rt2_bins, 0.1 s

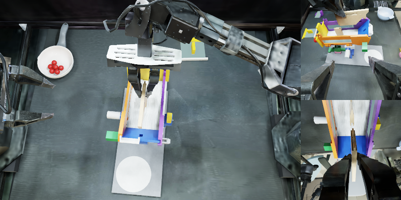R 64 5 267, -41 3 -91, -6 -100 0, 8. L 29 204 305, 8 -87 -49, -100 -9 0, 59. Camera -173 -23 868, 35 2 -94, 2 -100 -1

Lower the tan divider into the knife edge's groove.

0 128 128 125 128 128 128 255 128 128 128 128 128 128 0
